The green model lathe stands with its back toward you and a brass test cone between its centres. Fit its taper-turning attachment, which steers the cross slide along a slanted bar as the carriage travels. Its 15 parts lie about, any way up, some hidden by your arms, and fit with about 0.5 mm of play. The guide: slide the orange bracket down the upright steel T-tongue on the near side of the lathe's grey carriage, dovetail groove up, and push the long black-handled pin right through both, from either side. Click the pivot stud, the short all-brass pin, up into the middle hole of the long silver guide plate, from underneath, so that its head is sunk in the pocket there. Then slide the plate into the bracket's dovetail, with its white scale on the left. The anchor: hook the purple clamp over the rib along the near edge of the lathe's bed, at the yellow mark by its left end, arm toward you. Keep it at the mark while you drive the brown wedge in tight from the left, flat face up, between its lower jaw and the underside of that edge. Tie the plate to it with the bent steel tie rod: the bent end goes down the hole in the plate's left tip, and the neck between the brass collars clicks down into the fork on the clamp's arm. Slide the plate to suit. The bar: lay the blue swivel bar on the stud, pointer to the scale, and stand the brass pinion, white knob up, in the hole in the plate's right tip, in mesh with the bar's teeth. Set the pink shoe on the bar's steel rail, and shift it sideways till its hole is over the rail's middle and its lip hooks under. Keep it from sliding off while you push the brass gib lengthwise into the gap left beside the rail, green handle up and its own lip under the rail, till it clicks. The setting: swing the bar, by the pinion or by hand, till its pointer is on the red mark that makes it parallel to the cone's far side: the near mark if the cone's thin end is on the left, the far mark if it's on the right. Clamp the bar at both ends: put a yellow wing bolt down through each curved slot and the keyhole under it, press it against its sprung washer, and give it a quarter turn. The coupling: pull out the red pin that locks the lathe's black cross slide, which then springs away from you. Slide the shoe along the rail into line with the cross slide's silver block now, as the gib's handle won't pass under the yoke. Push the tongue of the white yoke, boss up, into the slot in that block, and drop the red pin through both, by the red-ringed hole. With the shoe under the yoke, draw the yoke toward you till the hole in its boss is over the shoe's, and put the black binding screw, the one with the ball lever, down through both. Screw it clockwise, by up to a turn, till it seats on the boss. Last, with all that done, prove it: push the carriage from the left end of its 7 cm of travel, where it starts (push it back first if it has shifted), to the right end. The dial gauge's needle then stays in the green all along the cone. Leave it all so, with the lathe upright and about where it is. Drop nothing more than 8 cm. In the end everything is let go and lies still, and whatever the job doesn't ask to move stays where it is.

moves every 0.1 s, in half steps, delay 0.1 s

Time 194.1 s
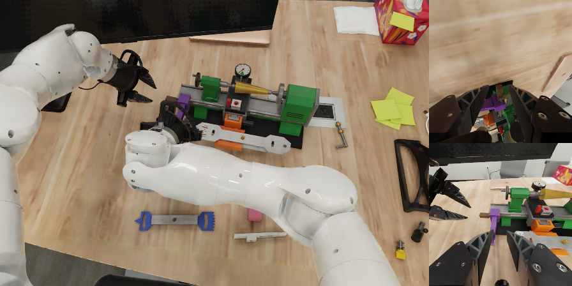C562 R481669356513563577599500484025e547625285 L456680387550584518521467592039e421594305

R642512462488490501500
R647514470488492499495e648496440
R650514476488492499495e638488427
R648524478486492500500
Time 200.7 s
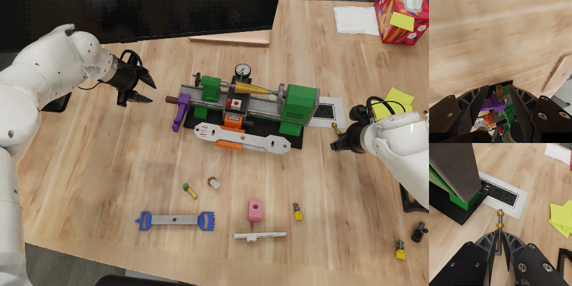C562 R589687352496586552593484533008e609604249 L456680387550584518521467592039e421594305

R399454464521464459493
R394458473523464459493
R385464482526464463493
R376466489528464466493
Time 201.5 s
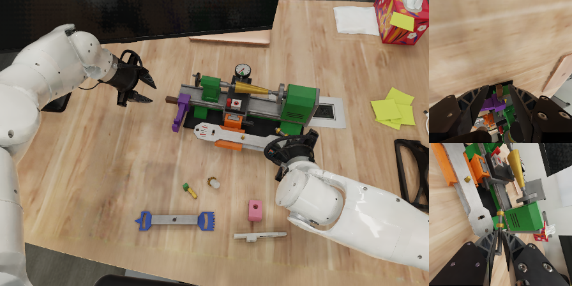C562 R548673344508558581543425550008e605610254 L456680387550584518521467592039e421594305

R365478513534468480493
R363480517534468482494
R364480523534468484494
R364480527535470486494
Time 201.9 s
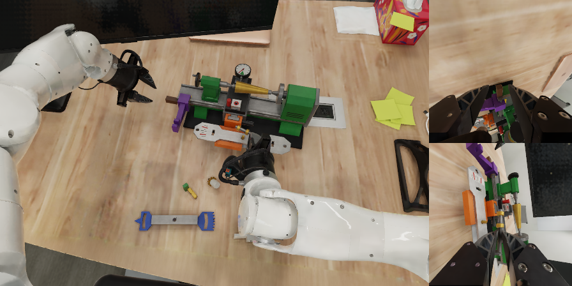C562 R522670346496537593518409537008e593618265 L456680387550584518521467592039e421594305

R365478537535474488494
R363482537533474490494
R368484542527476493494
R375488546526480495494
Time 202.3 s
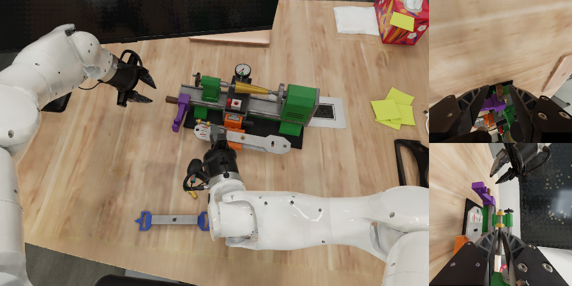C562 R498669352481517597504402518008e577623277 L456680387550584518521467592039e421594305

R406500538518486498494
R434516524510490499494
R469522512504496501494
R488520503
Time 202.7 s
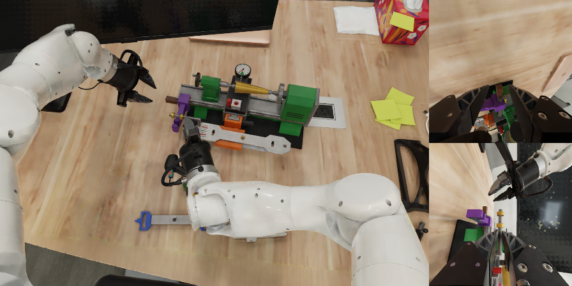C562 R482671359473507596499400507008e563625282 L456680387550584518521467592039e421594305

R496510500
hold
R498494502
R498494502
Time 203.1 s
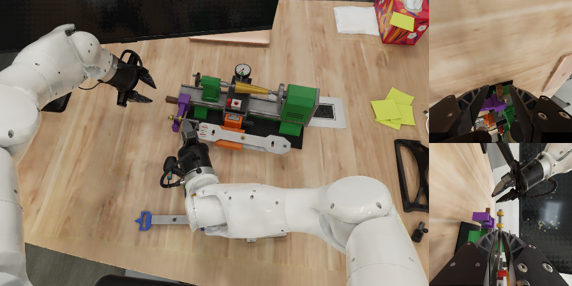C562 R481673359473507596500400507008e561627282 L456680387550584518521467592039e421594305

R498494502
R500496502
hold
hold
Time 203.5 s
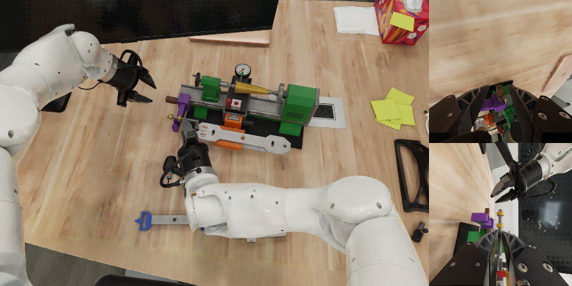C562 R481673359473507596500400507008e561627282 L456680387550584518521467592039e421594305

hold
R500504500
R500508498
R498510498
R496510497
R498510496
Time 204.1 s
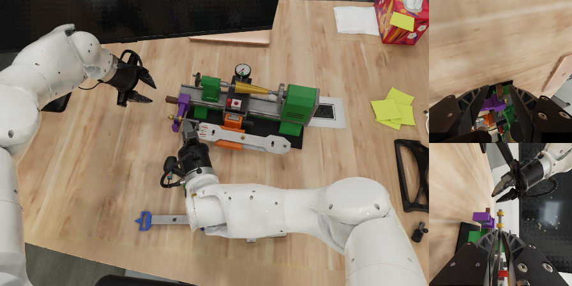C562 R481674359473506596501400507008e561627281 L456680387550584518521467592039e421594305

R498512496
R498510498
R496510499
R496508499
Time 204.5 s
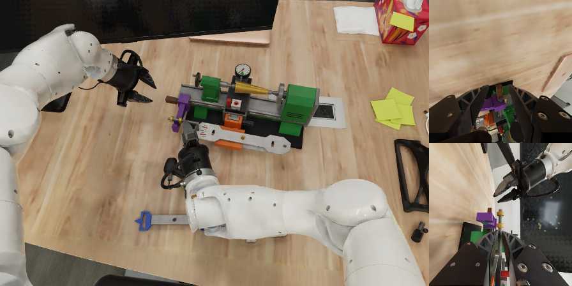C562 R481676359473506596501400507008e560628281 L456680387550584518521467592039e421594305

R494508499
R496506499e491496505
R496504499e493494507
R496496500
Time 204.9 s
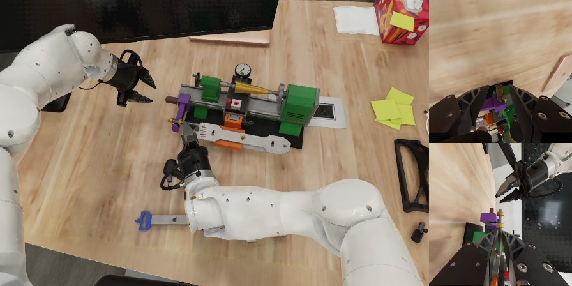C562 R481677359474507596501400507008e559629281 L456680387550584518521467592039e421594305

R498496502
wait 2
R496500500
R496502500
R498506500502500498494
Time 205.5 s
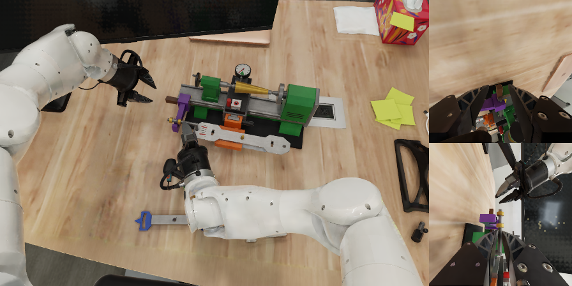C562 R480677359473506596501400507008e559628281 L456680387550584518521467592039e421594305

R500508500
R500510498
R500512498
R500514498
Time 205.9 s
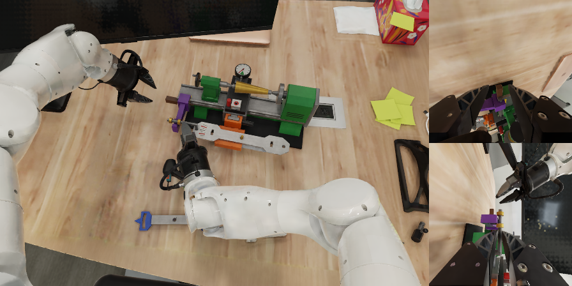C562 R480678359473506596500400506008e558629281 L456680387550584518521467592039e421594305

R500516498
R500500500500500500494
hold
hold
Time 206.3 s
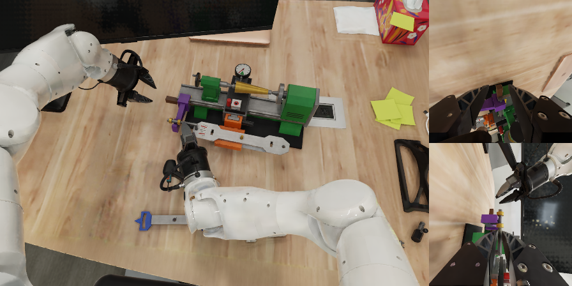C562 R480678359473504596500400504008e557629281 L456680387550584518521467592039e421594305

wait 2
R502502500
R504504500498502500494
R504506500
R506506499496500500494
R504510500
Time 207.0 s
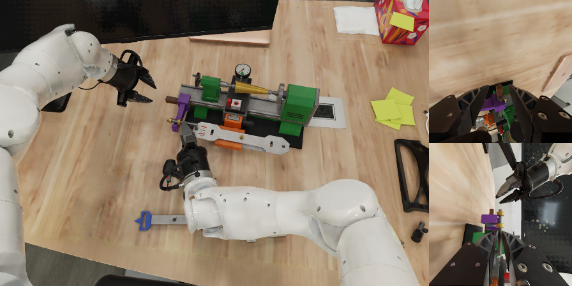C562 R480678359473505596500400506008e557629281 L456680387550584518521467592039e421594305

R504510500
R504512500
R504514500
R504518500
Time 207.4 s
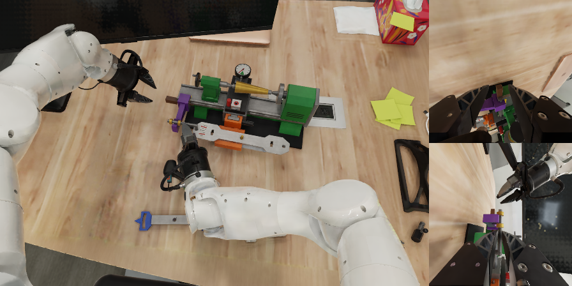C562 R480679359473506596501400506008e558629281 L456680387550584518521467592039e421594305

R504518500
R504520500
R500500500500500500494
hold
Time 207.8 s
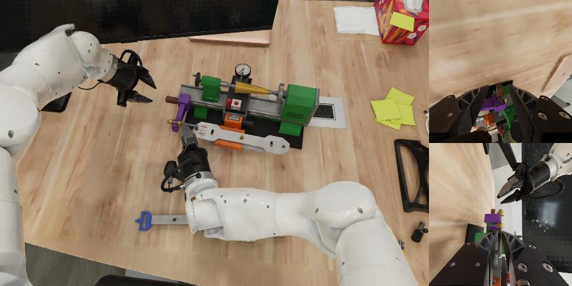C562 R480679359473504596501400505008e557630280 L456680387550584518521467592039e421594305

hold
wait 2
R502502500
R504506500
R502510500
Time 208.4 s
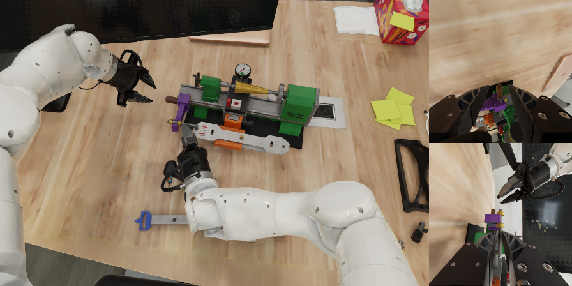C562 R480679359473505596501400505008e557630281 L456680387550584518521467592039e421594305

R502512502
R502514500
R504514500
R504514500
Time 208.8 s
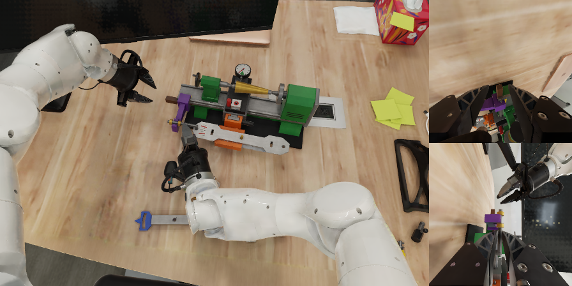C562 R480679359472503596501400504008e557630280 L456680387550584518521467592039e421594305

R506514499
R504512500
R504512500
R502514500
R502514500
R504514500
R504512500
R504512500e493496505
R504514500e493496505
R504512500
R504514500
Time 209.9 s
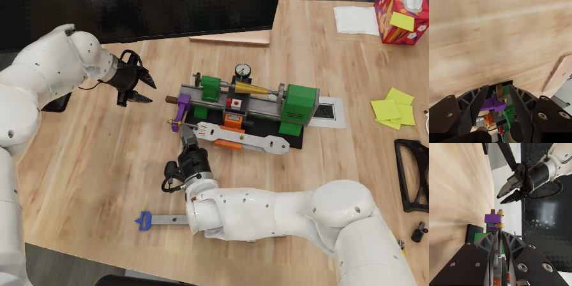C562 R480680359472503596501400504008e556630281 L456680387550584518521467592039e421594305

R500500500500500500494
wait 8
R502504500
R504508498
R504510498
R506514497
R505516495
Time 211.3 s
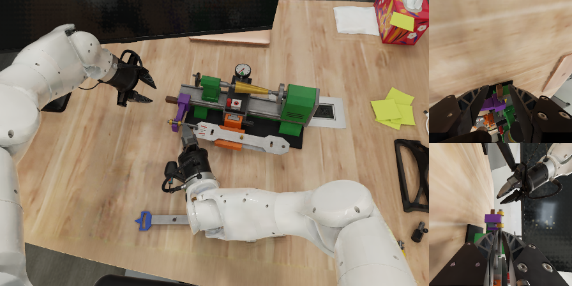C562 R480680359472502596502400503008e556630281 L456680387550584518521467592040e421594305

R505518495
R506518497
R504520500
R504520500
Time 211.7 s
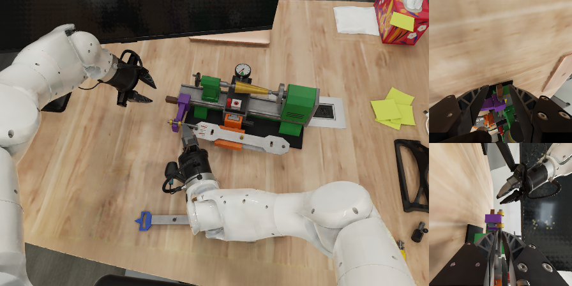C562 R480680359472501596502400502008e556630281 L456680387550584518521467592040e421594305

R504518498
R506516497
R506514497
R506514497
R504514498
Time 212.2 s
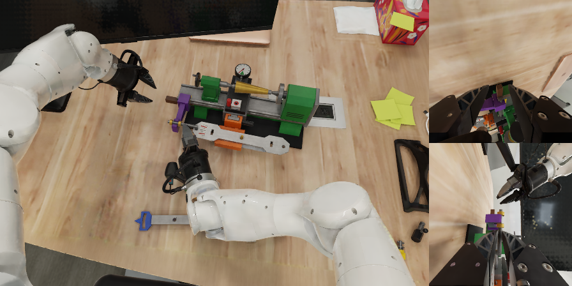C562 R480680359472501596502400502008e556630280 L456680387550584518521467592040e421594305

R504516498
R506516497
R506516497
R504518498
R504518498
R500500500500500500494
hold
R502500498
hold
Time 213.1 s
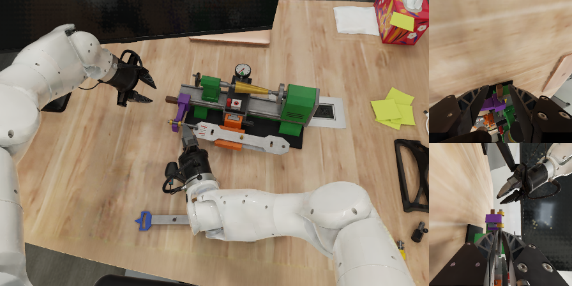C562 R480680359472501596502400502008e556630280 L456680387550584518521467592040e421594305

hold
hold
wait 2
R500502500494502497514
R502502500489504495507
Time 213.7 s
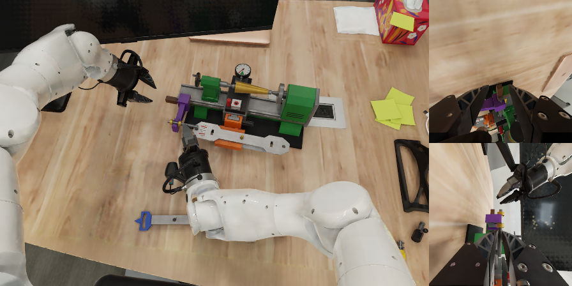C562 R480680359472502596502400503009e556630281 L456680387550584518521467592040e421594305

R500498502494502499509
R500494504
R497496504
R493496505
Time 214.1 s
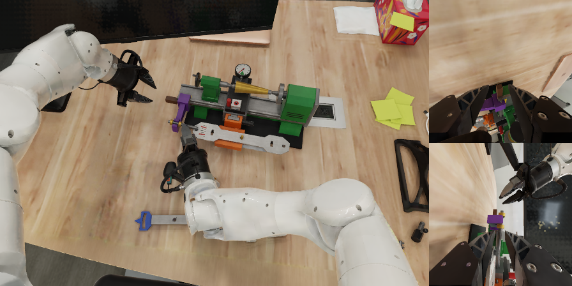C562 R480680359473507596501400507019e556629281 L456680387550584518521467592040e421594305

R491496507
R491496505
R494496503
R496496502
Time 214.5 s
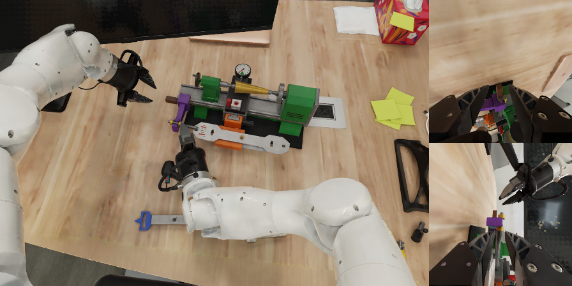C562 R479680359473507596500400507019e555629282 L456680387550584518521467592040e421594305

R498498502
R498498502
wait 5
R498502500
R498504502
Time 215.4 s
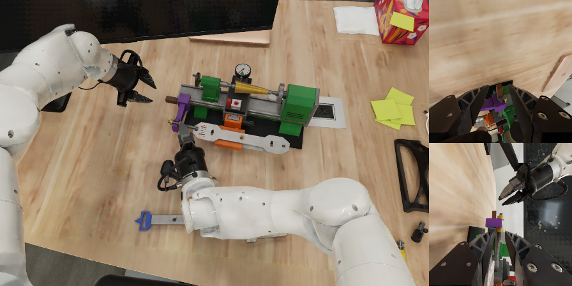C562 R478680360473506596500400507019e555629282 L456680387550584518521467592040e421594305

R498508500
R500510498
R500512496
R500512496
